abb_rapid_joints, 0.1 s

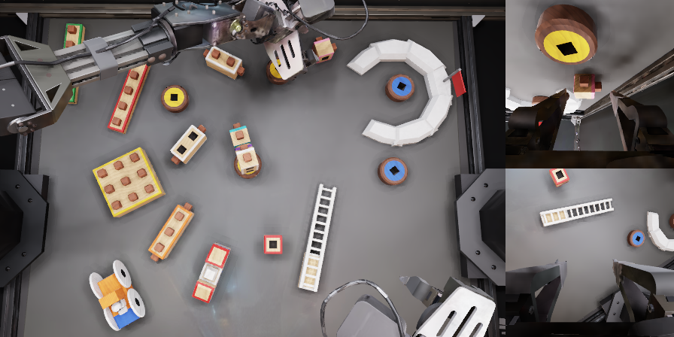R joints 32 -4 12 -22 90 59, -93 -180 225, 36 10 -93, 85 -45 28, 50. L joints 34 45 -19 -23 23 32, 335 -108 46, 21 -67 -71, 95 30 -1, 55. Camera 3 0 712, 14 0 -99, 0 -100 0
T_ROB_R: MoveAbsJ [31.7,-4.3,11.5,-21.9,90.2,59.2], vmax, fine, tool0;
T_ROB_R: g_MoveTo 49.6;
T_ROB_L: MoveAbsJ [33.9,44.6,-19.1,-22.8,23.0,32.2], vmax, fine, tool0;
T_ROB_L: g_MoveTo 54.9;

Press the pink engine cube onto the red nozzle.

T_ROB_R: MoveAbsJ [31.7,-4.3,11.2,-21.9,90.2,59.2], vmax, fine, tool0;
T_ROB_R: g_MoveTo 50.3;
T_ROB_L: MoveAbsJ [33.6,44.1,-18.8,-22.9,22.4,32.8], vmax, fine, tool0;
T_ROB_L: g_MoveTo 56.1;
